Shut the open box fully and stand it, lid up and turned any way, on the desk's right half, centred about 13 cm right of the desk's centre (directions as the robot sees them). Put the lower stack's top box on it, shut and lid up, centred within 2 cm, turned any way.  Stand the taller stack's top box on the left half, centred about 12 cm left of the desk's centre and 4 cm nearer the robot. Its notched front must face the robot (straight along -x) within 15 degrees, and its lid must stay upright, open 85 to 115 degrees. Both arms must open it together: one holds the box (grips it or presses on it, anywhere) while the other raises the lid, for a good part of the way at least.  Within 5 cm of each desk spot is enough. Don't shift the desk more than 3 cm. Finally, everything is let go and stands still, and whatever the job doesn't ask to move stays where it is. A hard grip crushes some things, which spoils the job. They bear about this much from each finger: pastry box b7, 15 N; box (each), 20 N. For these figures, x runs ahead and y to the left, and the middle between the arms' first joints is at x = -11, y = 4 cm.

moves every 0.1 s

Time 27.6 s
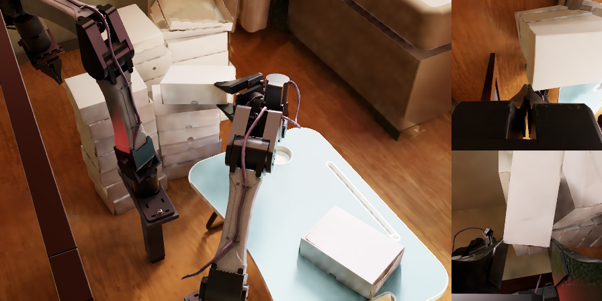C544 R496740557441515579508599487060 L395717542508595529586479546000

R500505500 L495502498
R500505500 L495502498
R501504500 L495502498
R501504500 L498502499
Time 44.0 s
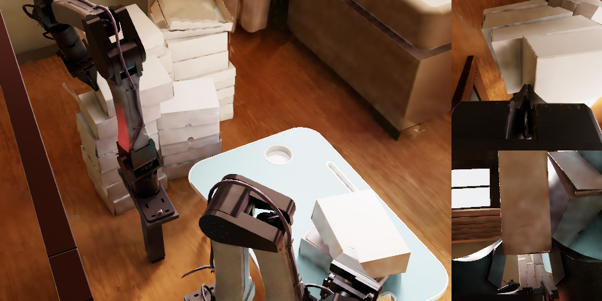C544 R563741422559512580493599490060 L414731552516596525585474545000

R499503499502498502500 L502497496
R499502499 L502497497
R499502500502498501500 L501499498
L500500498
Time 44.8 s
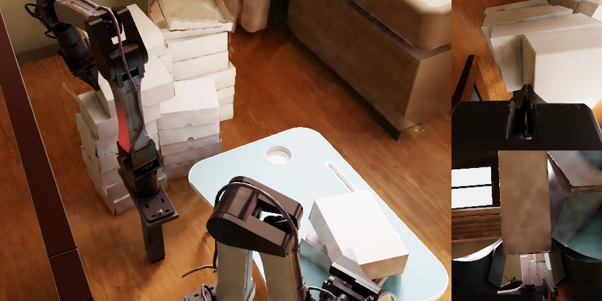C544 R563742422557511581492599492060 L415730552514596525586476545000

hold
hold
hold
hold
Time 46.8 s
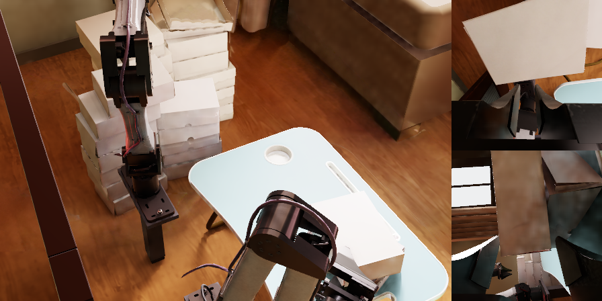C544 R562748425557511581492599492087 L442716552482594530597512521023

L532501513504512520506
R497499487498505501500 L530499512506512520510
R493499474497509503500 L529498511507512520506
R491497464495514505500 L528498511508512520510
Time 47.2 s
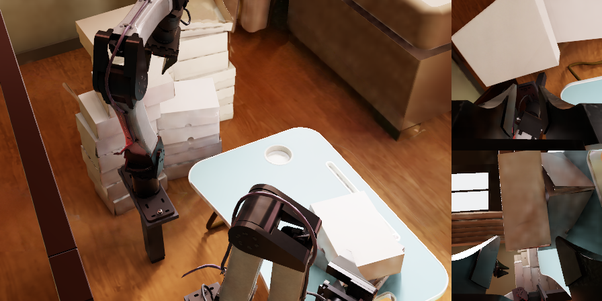C544 R562747420564513575494599488087 L456715553474589538596528501035

R488500463496516508500 L528498511508511520506
R491495474494512512495 L525499511509511521510
R498489480490509513495 L523499510510510521506
R504476487486506512491 L518498510511509521510
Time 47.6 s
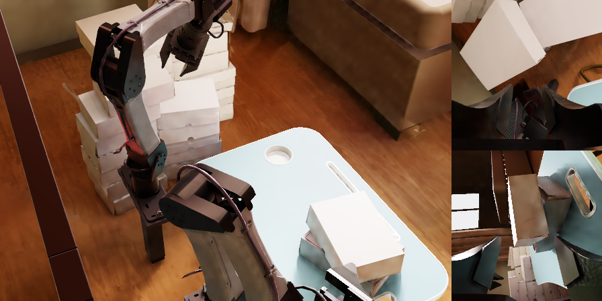C544 R562741410575523562490596476082 L467715553467580549588545487046

R504471491485505513491 L514497511512508521507
R501479497489503514491 L508497511511505518500
R499484504488498513491 L508502511510505519506
R499487508486494512491 L509507512511505521506
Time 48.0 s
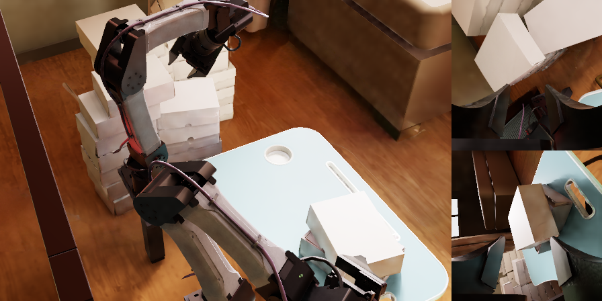C544 R565733409573539556483590460069 L471715554460570558578560482055

R501483514483490508491 L511515512510507524510
R502480517481487505491 L511519512510508526507
R502483523480486504491 L509520511510508526510
R502485526480486504491 L508519511511508526506
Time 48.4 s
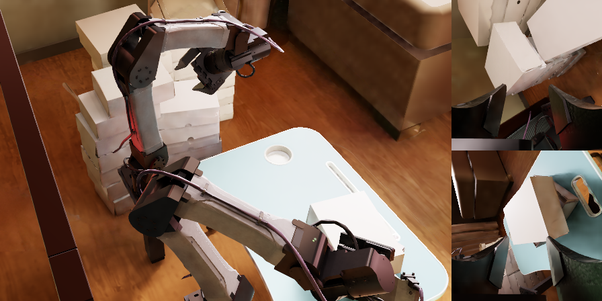C544 R566726416563552558489580440056 L475723554451557566560577478067

R503488529480487504491 L506519509511509525510
R504490529479488504491 L505519508511510525506
R507492530479488504491 L504517507511511525510
R509493530478489503491 L504516506511511525506
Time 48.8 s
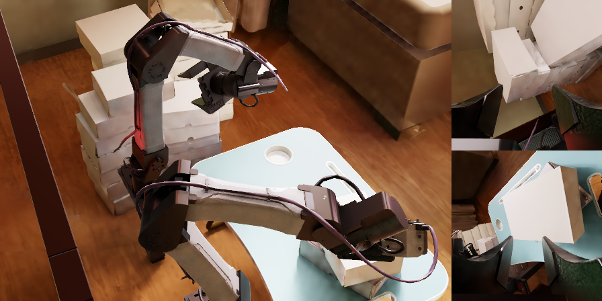C544 R566722429551565557501565424044 L476731554446541573537590477078

R511496528480488503491 L503514505511512525510
R512498527482487502491 L502513504511513524506
R515500527486485503491 L502506505510510517500
R515500530490482504491 L504500506508507511500
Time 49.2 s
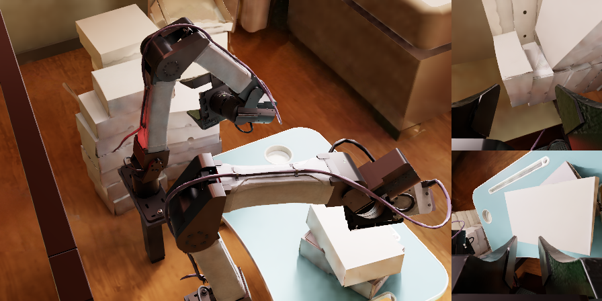C544 R569722441539576553514552416031 L475737553447527580516596479086

R516500534493479505491 L505495507507504506500
R516500537494477506491 L504496505505503505500
R515501540495476507491 L504497504504503505500
R513501541497475508491 L503498504503502505500
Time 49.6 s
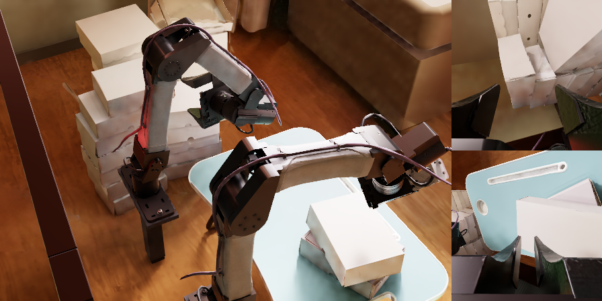C544 R576723453523581553531546417018 L476736554448523582514597482086

R505501530499482507491 L503498503502502504500
R503502529500482508492 L502498502502501503500
R501501528500483508494 L502498501
R506500532500482508495
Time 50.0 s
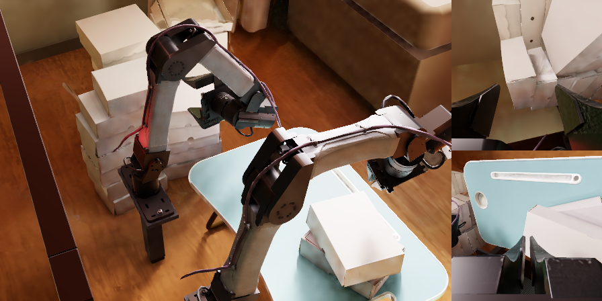C544 R581723462512584553544544422005 L476736555448519583511598484086

R502504529500484509495 L500498500
R498505522500487509500 L500497500
R496505517501489509500 L500497500
R495503515501491508500 L500497500
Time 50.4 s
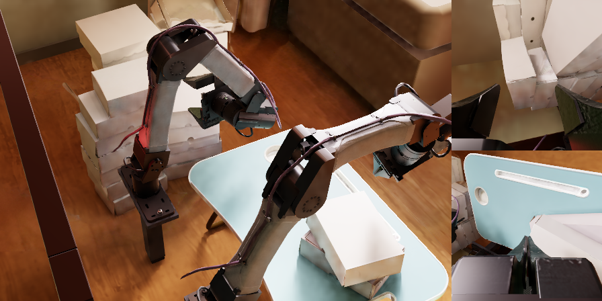C544 R583724469503585552552543427000 L476736555448519584511598485086

R496503514501493508500 L500498500
R495504513501493508500
R496504512502494508500
R496505512502494508500
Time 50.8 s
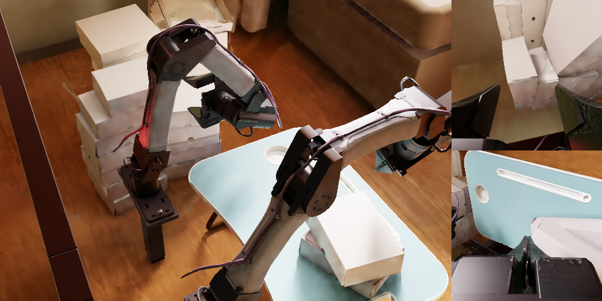C544 R584724472499586552556543429000 L476736555448519583510598484086

R496505512502495508500
R495504510502496507500
R493504507502497507500
R492504505502498507500
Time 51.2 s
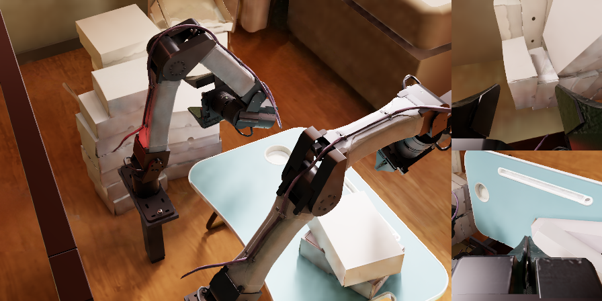C544 R585725473497586551557544431000 L476736555448519583510598484086

R494503505502498507500
R495503506502498506500
R495503506503499506500
R495504505502499506500
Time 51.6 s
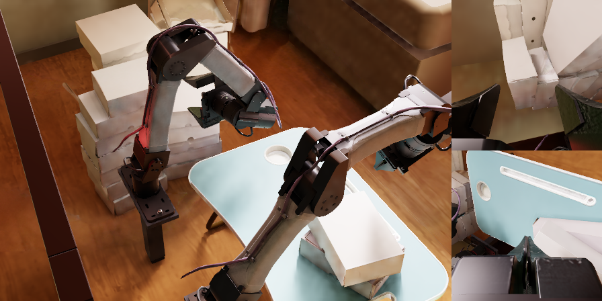C544 R584725474494585552557546432000 L476736555448519583510598484086

R495503503501499504500
R497502502
hold
hold
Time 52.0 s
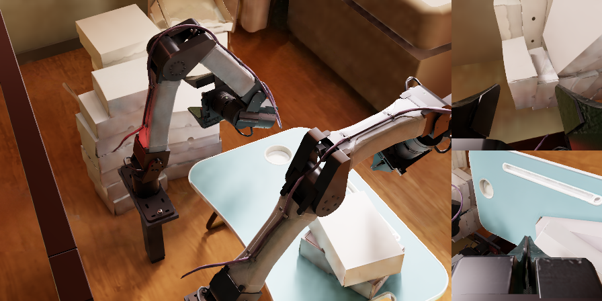C544 R583726475490585552556548432000 L476736555448519583510598484086

hold
R502499500
hold
hold
hold
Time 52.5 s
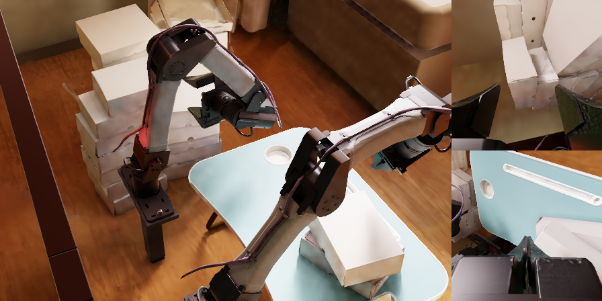C544 R583725475491584553556548433000 L476736555448519583510598484086

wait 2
L493500503
L487499505501498500500
L482499507502497500500
L479501508503497501500
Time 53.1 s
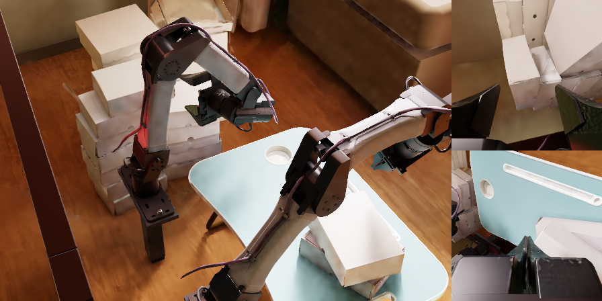C544 R583726475491584553556548433000 L473735556446520582511598484086

L481502508503498502500
L484501508504499501500
L488499508504499501500
L489498508505499501500
